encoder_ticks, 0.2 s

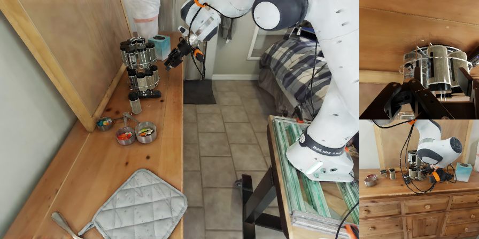R joints -5 40 -39 -96 86 121 -112, 676 -342 97, 67 31 -68, -42 91 0, 54. Camera 392 511 545, 18 -70 -69, -97 -24 -1
1994,2507,1604,954,3022,3425,775,54

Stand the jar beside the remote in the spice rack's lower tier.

1986,2467,1599,920,3016,3395,746,54
